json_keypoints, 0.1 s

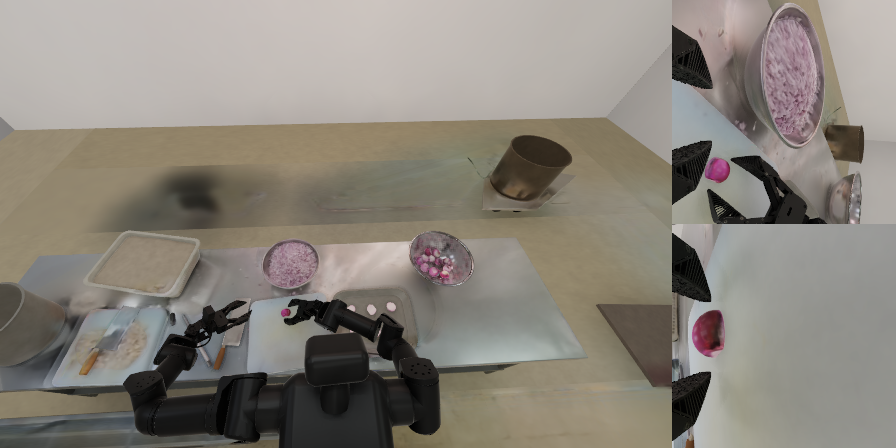R 423 234 41, 16 77 -62, -98 22 1, 65. L 420 394 150, 59 -70 -41, -76 -65 0, 50. Camera -40 3 1346, 62 -3 -78, -5 -100 1
{"right": {"points": [403.8, 141.6, 116.0, 464.8, 224.3, 41.0, 382.2, 242.7, 41.9]}, "left": {"points": [348.8, 477.3, 198.5, 393.1, 371.1, 149.8, 446.3, 416.2, 149.8]}}

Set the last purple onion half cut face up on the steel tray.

{"right": {"points": [405.2, 142.2, 115.0, 466.6, 224.4, 39.6, 382.9, 242.6, 39.9]}, "left": {"points": [348.8, 477.3, 198.8, 393.0, 371.1, 150.0, 446.5, 416.5, 150.0]}}
